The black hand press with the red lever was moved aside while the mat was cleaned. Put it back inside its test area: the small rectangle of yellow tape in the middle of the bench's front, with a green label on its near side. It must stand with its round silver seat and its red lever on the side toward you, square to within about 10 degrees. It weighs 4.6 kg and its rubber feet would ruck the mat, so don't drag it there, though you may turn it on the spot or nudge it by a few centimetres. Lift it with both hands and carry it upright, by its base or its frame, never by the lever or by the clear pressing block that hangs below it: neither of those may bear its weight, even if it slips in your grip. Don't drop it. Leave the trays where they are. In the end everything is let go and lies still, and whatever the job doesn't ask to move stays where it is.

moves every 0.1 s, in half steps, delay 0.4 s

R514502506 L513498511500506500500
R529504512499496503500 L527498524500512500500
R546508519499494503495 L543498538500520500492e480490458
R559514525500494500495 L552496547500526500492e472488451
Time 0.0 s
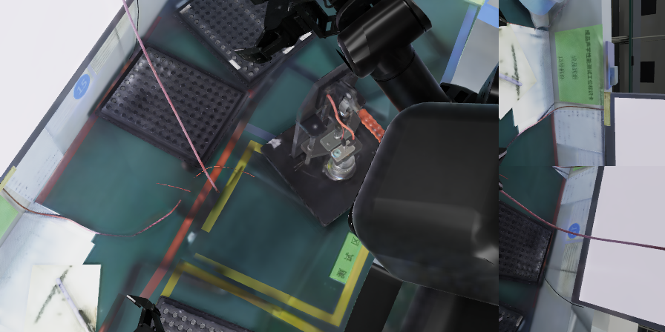C568 R491725407419556517519498598108e589726348 L432765286424529558560498580107e545725209

R548514522e552490509 L542496537498522501494
R548514522498498501500e554488508 L544496540501520502492
R555512523499494503500 L551496545501522502494
R555514523500496500500 L550498543500522500495e480494479
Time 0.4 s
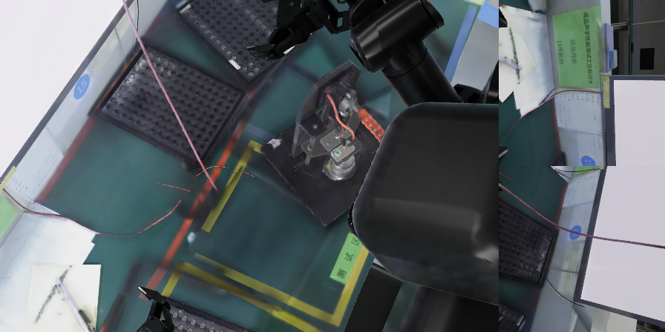C568 R497726409417554513515499599106e593726348 L438765291430529565568497573104e543724206

R554516521500494500493 L549494544500522500493e475494479
R558516519499492503493 L550492548501524502494
R556516520498496501495e552482500 L549494546502522499495
R555516518498494501494e554480503 L549494544500522500493
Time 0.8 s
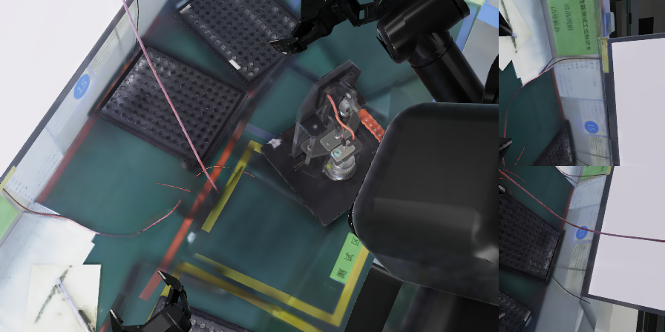C568 R506728412416553510511499599103e603724348 L447764300441528576578498562094e541723202

R561518517499492503495 L552494547501524502494
R556520516499494503500 L546494544501522502500
R555520514499494503494 L546496544500522500500
R558520510497490504495e541480501 L552496547500524500500
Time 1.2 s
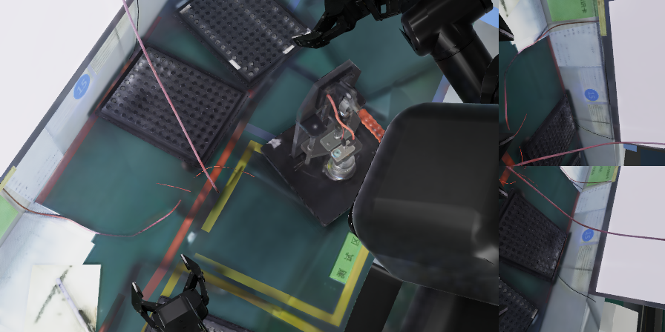C568 R516730415414551504505500600097e611722347 L457763309454528584587498549087e537722200

R556520511496492502500e541478505 L548496543500522500500
R557522508498490501493 L548498543500522500500
R556524504498488505494 L551498545500524500500
R553524506497490504495 L547498541500522500500
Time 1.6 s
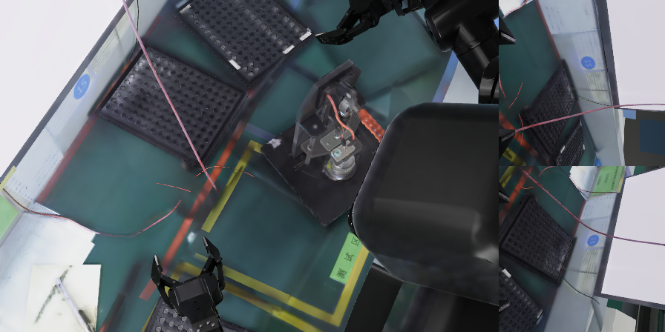C568 R527733418412548498498500600090e618719346 L467761318468527591594498534083e534723201

R553526501497488504500 L546496544501522502500
R554526496498484505500e523484508 L552496547498524501500
R550526496497488504500e523484508 L545496542500522500500
R545528487497486504500 L545494542501522502500
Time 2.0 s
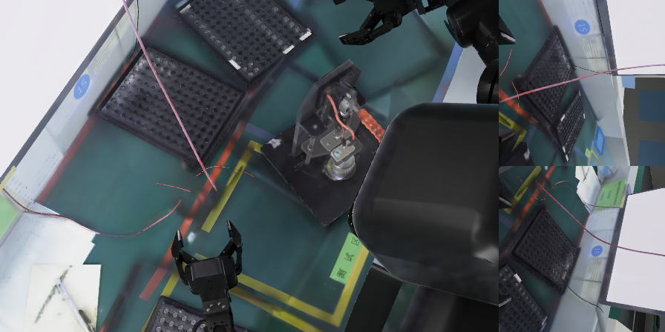C568 R538737418412546490489502599083e624716346 L478760327483527595598498518083e531724203

R543530479498482508500 L551496545501526502500
R534528484497486506500 L544496540500522500500
R525526480497486506500 L541496539500520500500
R523526470498480508500e510486519 L551496545500526500500
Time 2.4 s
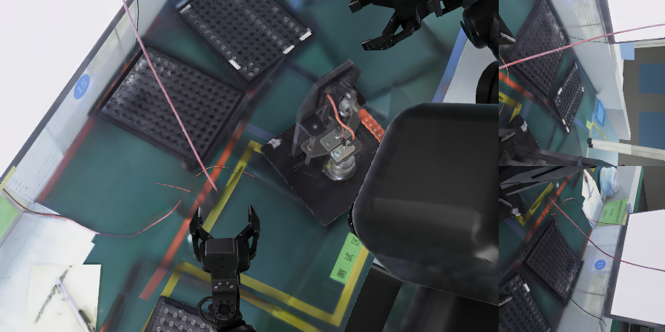C568 R547742417412542479478502598082e627714348 L488759336499526596600499501083e527725208

R516524475498484505500e516482521 L540498537500522500500
R515528469497482504500 L537498535501520502500
R513528464497480506500 L542498537501524502500
R506522472497486506500 L538496534500520500500e462496531
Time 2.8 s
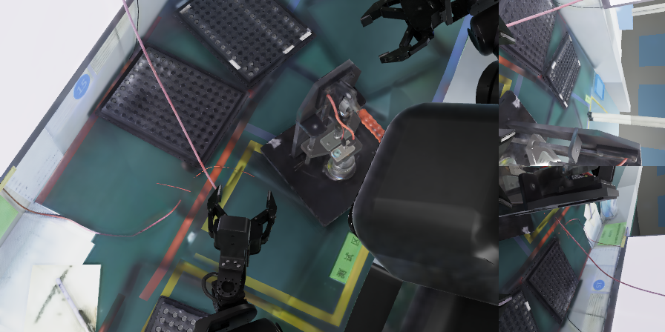C568 R554747412412536468466502594082e627713349 L498758345515526595599499484083e523726214

R499514478498488505500e510484522 L528498528500516500500e462494527
R499512478498488505500e515478528 L525502521499518503500
R505518475498488501500 L522500520501516502500
R502516478498490501500 L518498517501510502500
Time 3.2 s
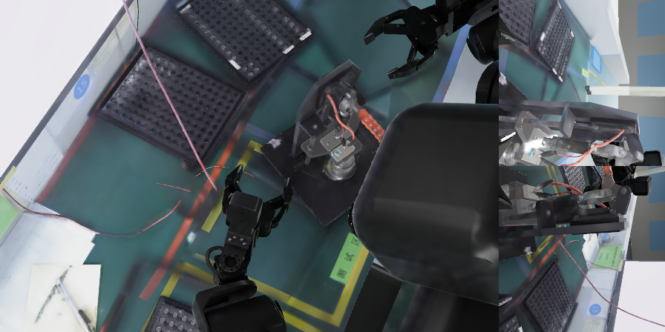C568 R557753406416532456454501589082e627712352 L506757352530525592595499469083e519727221

R500508487499492503500 L516500512498508501500
R497502495e511480521 L510500506e479494507
R497502495e516476526 L506502506500504500500e476492506
R505510488497494499500 L507504505498506501500
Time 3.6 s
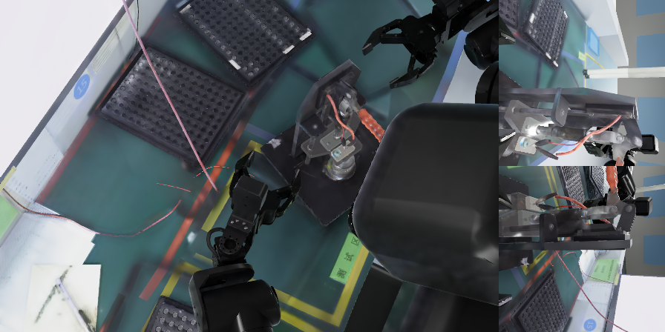C568 R557755401419529450447500585082e628710356 L511757357540525588591500459083e513726226

R502510487497494499500 L508502507500506500500
R496504493498494501500e502490517 L511500508500506500500
R498502492e504486520 L511502508500506500500
R501506493 L507500505e481494508
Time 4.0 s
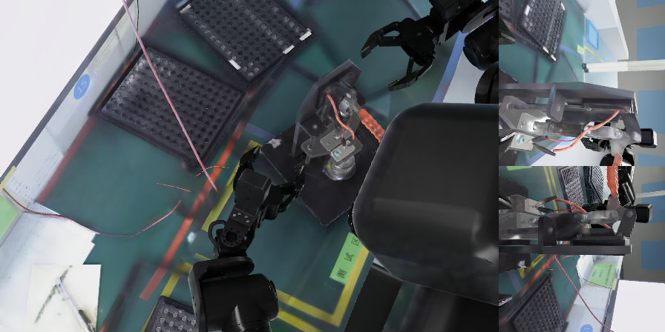C568 R557756400420527447445500583082e629708359 L513757358544526586589500455083e510725228

R502506495 Le482494500
L499504498
hold
hold
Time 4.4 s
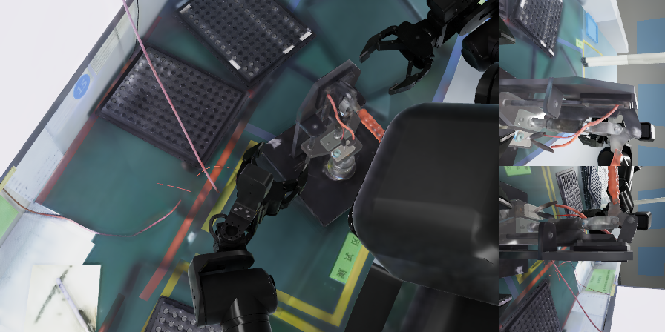C568 R557756398421526444442500582082e629706361 L515757360547525585587500452083e509725230

hold
R485502485501498502500 L513504516
R469504471 L529506532
R461506462 L539504540
R464506462e507496496 L534506539
R479504477e506494503 L519506524e489494522
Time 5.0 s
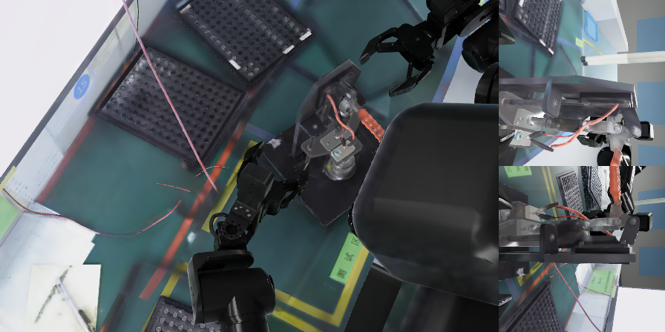C568 R556757397421526444442500582082e629706361 L516757360547526584587500451083e507724231

R484506479 L516506521e485492519
R479506482 L514510522
R478506480 L518506525
R487504489 L510502515
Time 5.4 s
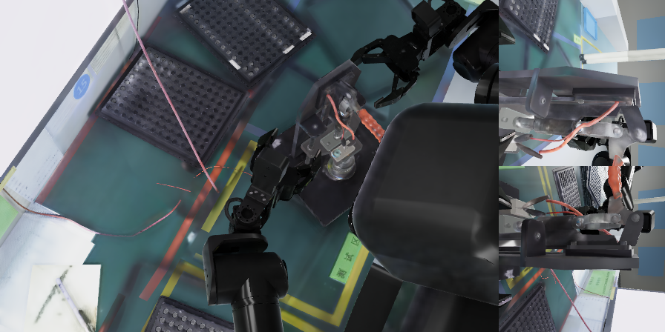C568 R549758391421526444442499581082e630707360 L522758368547525585587500451083e510725237

R488502490 L507502512
R488504490 L507504512e484492513
R487504489 L507504512e480490513
R488502490 L507506510
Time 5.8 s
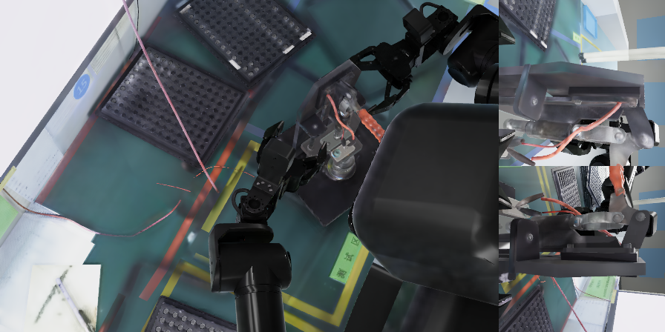C568 R546759388422526444442500581082e630707359 L525759372547525584587500451083e508724242

R493500495 L506504506
R496500497500498500463 L504498503500500500468
R497500499500500500463 L500500500500500500468
R499500498500500500474 L500500500500500500477
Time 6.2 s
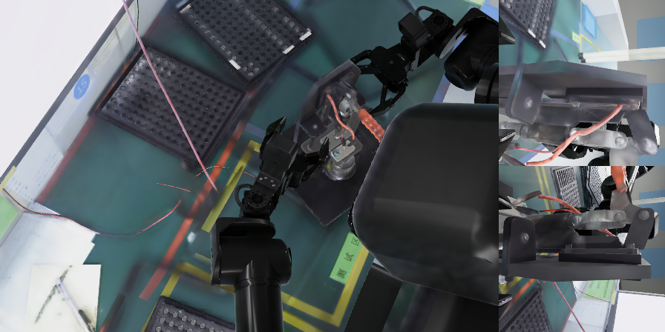C568 R544760387422526444442500581082e629707359 L526760374547525585587500451083e507722244

R499500498500500500491 L500500500500500500494
hold
hold
hold
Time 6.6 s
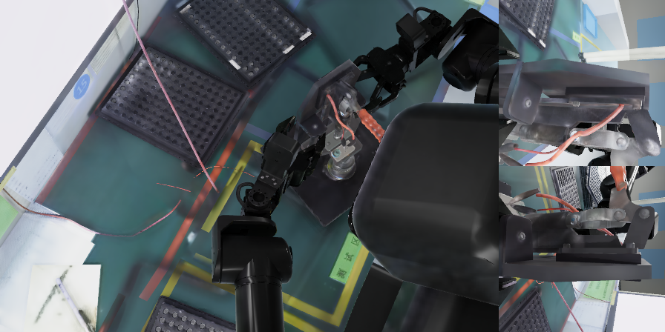C568 R543760386422526443441500581051e629708359 L526760375547525584587500451054e507722245

hold
R500494500 L500494500
R500488500 L500488500
R501490502 L500488500e478492498
R502494504 L498492501e477490499
R500494504500500500460 L500496500499500503460
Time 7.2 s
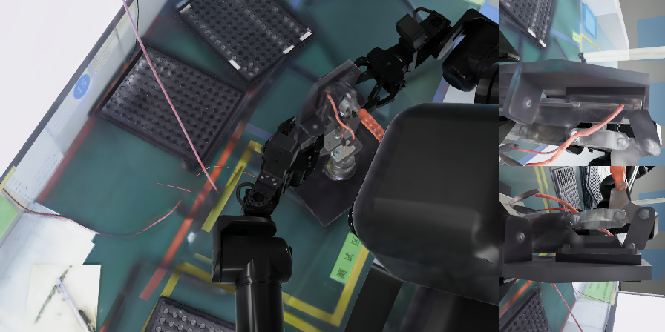C568 R543760386422526443441500581046e629708358 L526760375547526584587500451051e506722245

R498496505500500500460 L501496502501500502460
R500494500501498502463 L501494502502502499460
R500494500501498502463 L501496502502502499460
R500496500501498502463 L501496502502500499460
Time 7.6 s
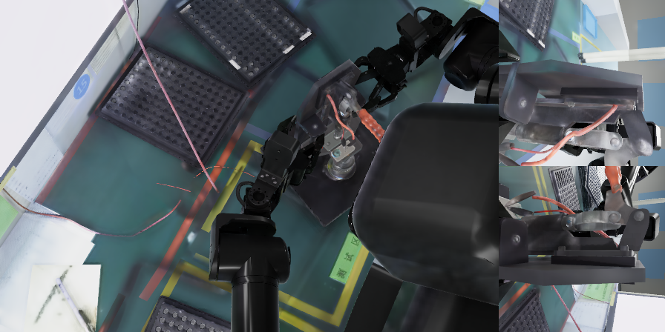C568 R543759386422526444442500581042e630707358 L526759375547526585588500452047e504721244

R500496500 L501496502
R500496500 L501496502
R500496500 L501496502
R500496500 L501496502
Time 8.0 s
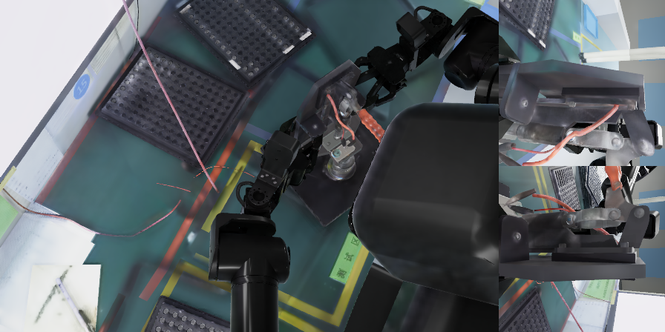C568 R543759386422526444442500581038e630707358 L526759375547526584587500451043e504721244

R500496500 L501496502
R500496500 L501496502
R500496500 L501496502
R500496500 L501496502
R500496500
R500496500
R500496500
R500496500
R500496500
R496492502 L502490504
R496490505 L501486506503500501490
R494488506502500504490 L502482508
R494486506 L502482508504502500490
R490482507503500505490 L501476511507502501490
R489478508504500507490 L503470514507502501490e482490509
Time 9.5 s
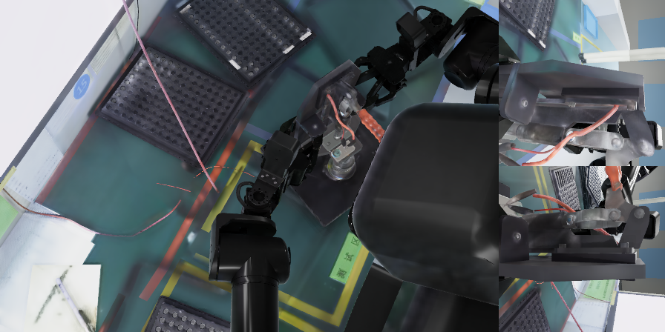C568 R543759386422526443441500581038e630707359 L526759375547526585588500452043e504721244

R489478508504500507490 L503470514507502501490e482490509
R489480508504500507490 L502470512507502501490
R489480508502500508490 L504470512507500501490
R489478508502500508490 L504470512506500499490
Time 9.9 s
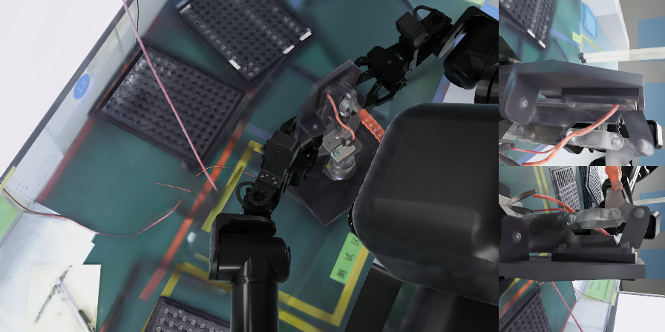C568 R543759386422527443441500581038e630707359 L526759375547526584588500452043e503721244

R488480507501500506490 L503470510506502499490
R488480507501500506490 L503472510506502499490
R488480507501500506490 L503472510506502499490
R489480506501500506490 L503472510506502499490
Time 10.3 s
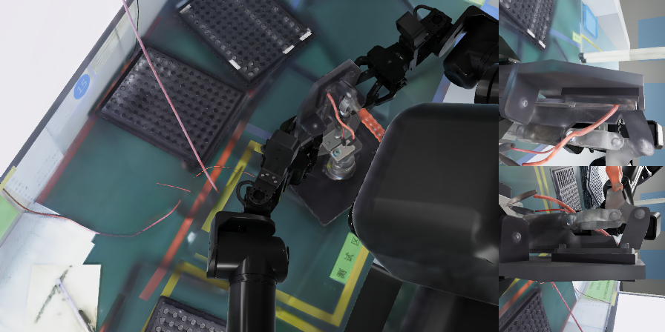C568 R543759386422527443441500581038e630707359 L526759375547526584587500452043e502720245

R491484505 L505476509506502499490
R493488504 L506482508
R495492503 L507486505
R496494502 L509488504
R498494501 L509488504
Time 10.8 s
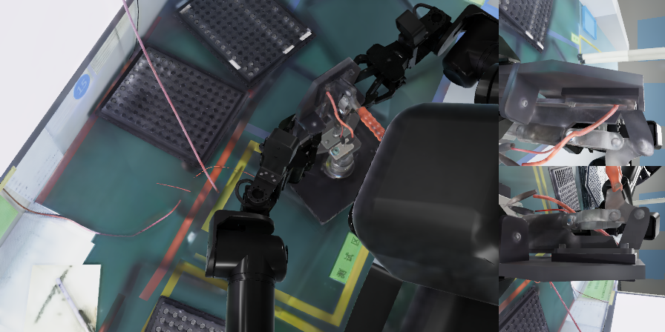C568 R542758387422526443441499581038e630707359 L525758375547526585588501452043e501720245

R498494501 L509488504
R498494501 L509488504
R498496501 L511490503
L511490503
L511490503
L511492503
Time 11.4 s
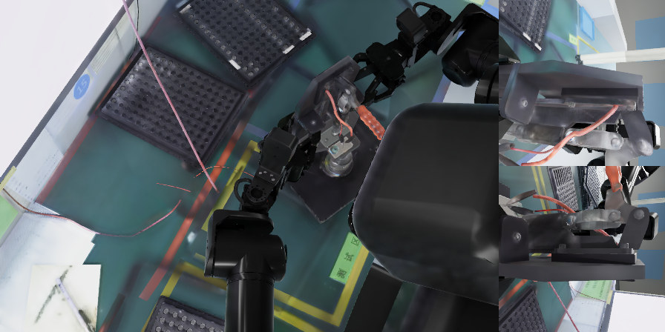C568 R542757387422525443441499581038e630707359 L525757376546525585588501452043e501720245

L511490503
L511490503
L511492503
L511492503
L511492503
L511492503
R495494496 L507490496502500499490
R493492490500498500490 L504486491
R487490480500494500490 L498484479499494498490
R482490471499490498490 L492486468499492498490
R475490461500488496490 L485486456499490498490
R472488456500486496490 L480486450499488498490
R467492452499484498490 L476490442499484498490
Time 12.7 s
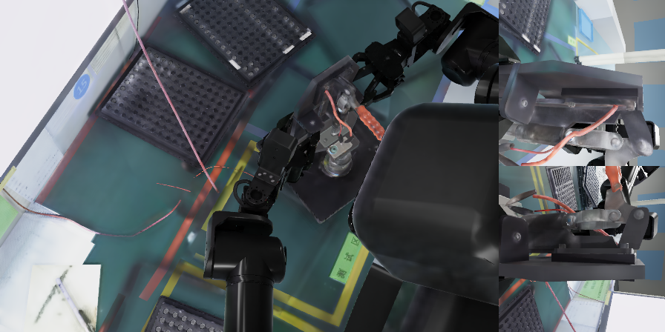C568 R541755386422525442440498580038e630706359 L524755374545525586588502453043e500720243

R464496449499482498490 L473494440498484501490e491494428
R457500446499480498490 L466496436498482501490e495492426
R456500447500480500490 L466498436501482502490
R457504444500480500490 L467502434500482500490
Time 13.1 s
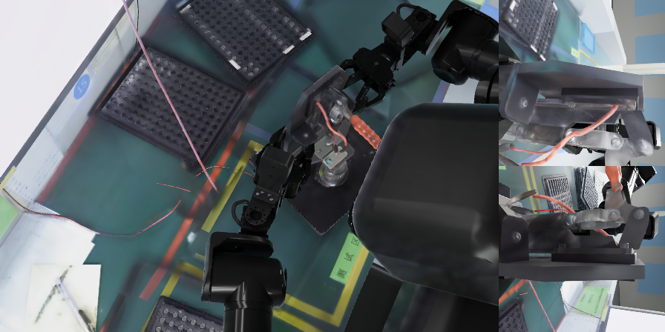C568 R536752379428526436433499575038e630706361 L520753366537525589592500461043e499720231

R456504442500480500490 L465500435500482500490
R455500445500480500490 L466498436500482500490
R456500447500480500490 L468498440500482500490
R460500451500482500490e461524496 L471498445501484502490
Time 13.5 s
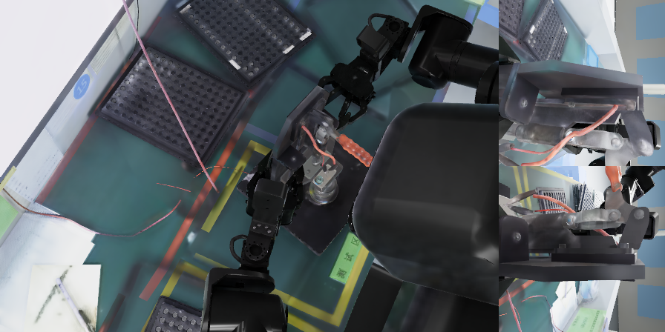C568 R527752368437526427424500565038e626708363 L513752353525526593596500474043e499719217

R464500453500484500490e462524493 L473498449501484502490
R469502460500488500490 L478500455501488502490
R472504465500490500490 L479502461501490502490
R480508475500492500490 L486506474500492500490
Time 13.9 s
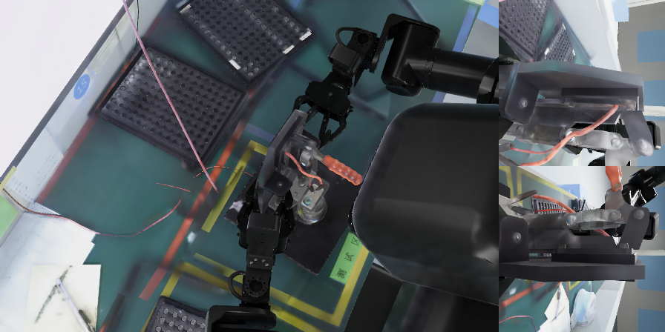C568 R518752358448526419416500554038e618711365 L507752341513526596599500487043e501716204

R486512482 L491510482
R493518488 L496514488
R496520493 L496518493
R497522495 L498520496
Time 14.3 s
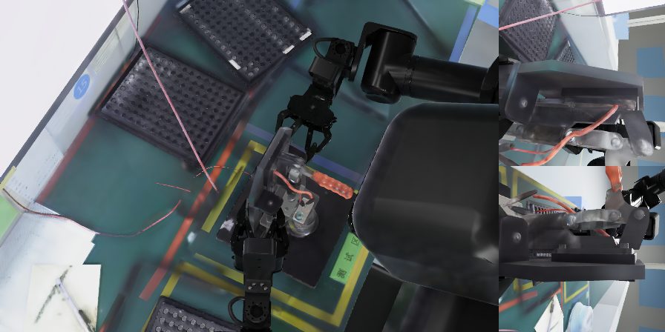C568 R513753351455526415412500547038e613714365 L503753333505525597600500495043e502714197

R498522496 L501520497
R502520495 L501522493498500501490
R504518495499498498490 L502522490
R503514496 L500520491496500502490e512504496
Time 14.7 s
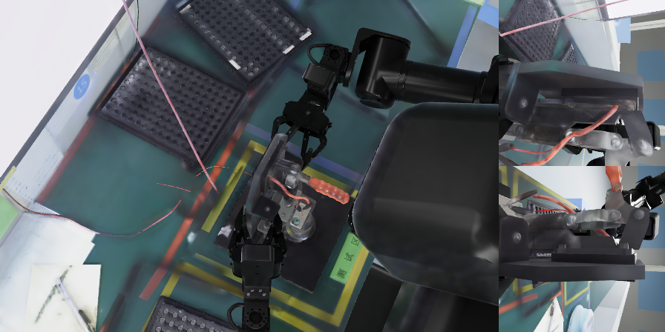C568 R512755350456526414411500546038e610716364 L502755332504526597600500496043e503714196

R503512496 L499518489
R503512496501500497490 L498520488494500501490
R504514495 L498524488494500501490
R505516497 L499526485494500501490
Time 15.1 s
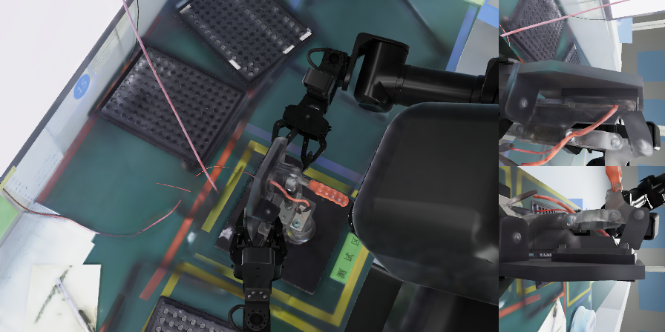C568 R512758349456526414411500545038e609717363 L502758332504526597600499496043e504714197

R507516496499500494490 L498530483491500500490
R507518496499502494490 L498532483491500500490
R507518496501502493490 L498532483491500500490
R507518496501500493490 L498532483491500500490
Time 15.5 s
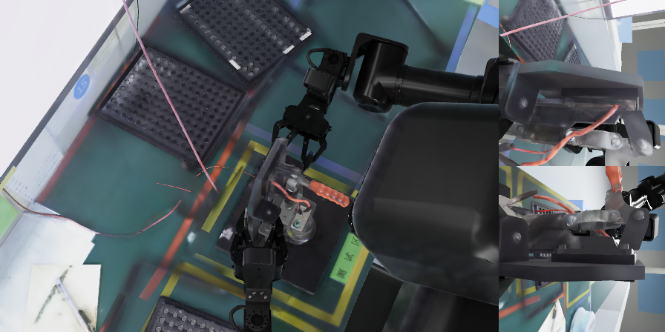C568 R512758349457526414411500545038e608717363 L502759331504526597600500496043e505715197

R507518496 L498532483492500502490
R507518496 L498532483492500502490
R507518496 L498532483492500502490
R507518496 L498532483491500500490
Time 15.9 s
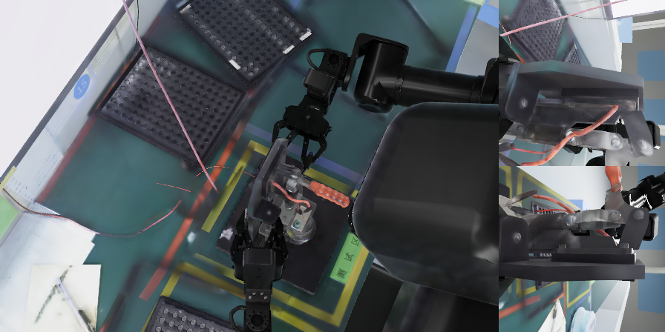C568 R512758349456526414411500545038e609717363 L502759331504526597600499496043e505715197

R505516497 L499530485491500500490
R505516497 L499530485491500500490
R505516497 L497528486492498502490
R505516497 L497526486494498501490
R505516497 L497526486493498499490
R505516497 L497526486493500499490
R505516497 L497526486493500499490
R505516497 L497526486493500499490
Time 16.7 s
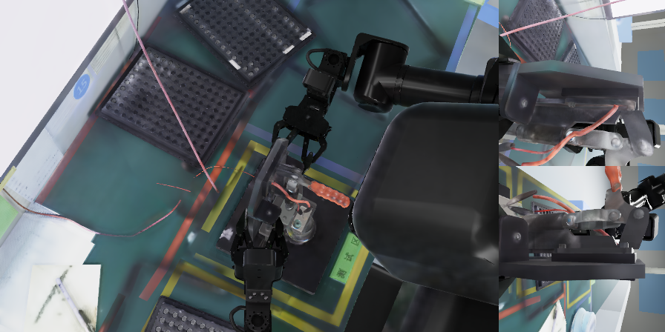C568 R512759349457526414411500545038e608717363 L503759331504525597600500496043e505715197

R505516497 L497526486491498500490
R505516497 L497526486491498500490
R505516497 L497526486493498499490
R505516497 L498526488494500501490
R505516497 L498526488494500501490
R505516497 L497526486493500499490
R505516497 L497526486493498499490
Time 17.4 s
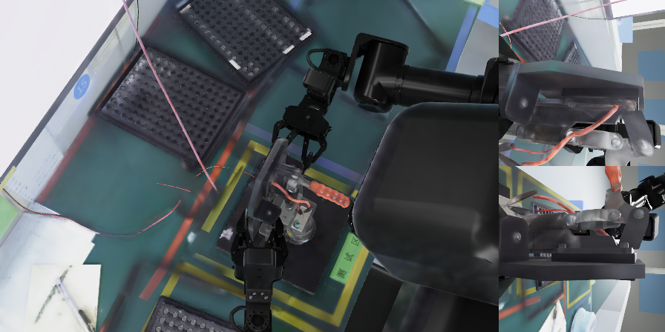C568 R512759349457526414411500545038e608717363 L503759331504526597600500496043e505715197

R505516497 L498526488493498499490
R505516497500502496514 L498526488493498499514
R505516497500502496512 L498526488493498499512
R505516497500500496510 L498526488494500501510
R505510497 L499514494
R504504498 L500508496
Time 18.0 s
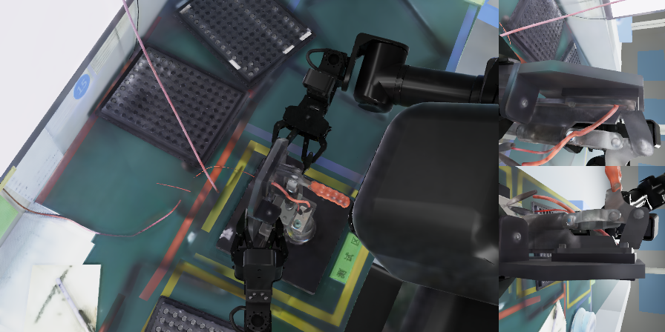C568 R512759349457526414411500545038e608717363 L503759331504526597600500496043e505715196

hold
hold
hold
hold
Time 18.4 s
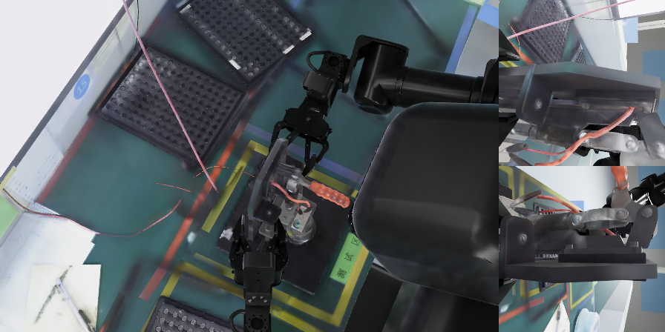C568 R513760349457527414411502545048e608717363 L502762330503528596600499497053e505715196

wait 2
R505498509500500500532 L500496491500500500527
R509494518500500500532 L500494482500500500527
R518486542500502500522 L499484460500500500518
R527480558500502500506 L496474441
R520486546 L497480456
R519474544 L498468458
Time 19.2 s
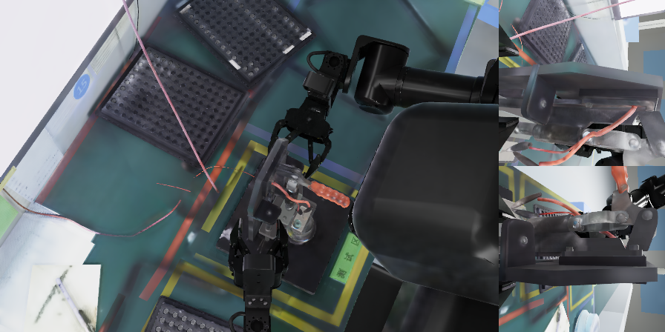C568 R514760349458527413410502544066e609717364 L502762328504529596600500496069e505713194

R524456553e523464540 L499450446
R521442552e529456546 L496440450
R518440538 L500434466
R511452521 L500444482
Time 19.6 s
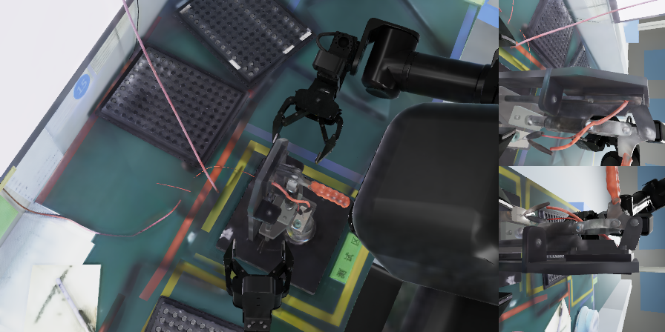C568 R518757358457526414411502545080e611714367 L502759318504529596600500496080e504707186

R507464512 L500458491
R502482504 L499478498
R500494504e503490510 L498492501
Re502492508
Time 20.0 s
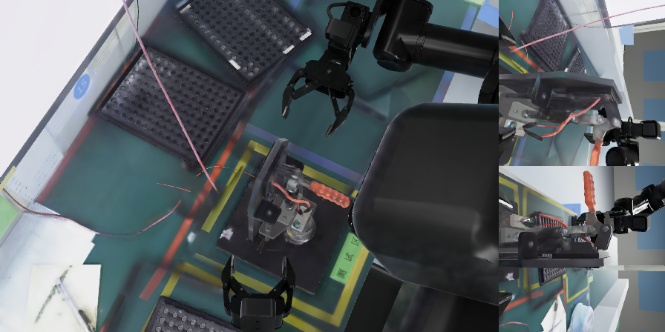C568 R522746366457526414411502545080e616707374 L502747309504529596600500496080e501697178

hold
hold
hold
hold
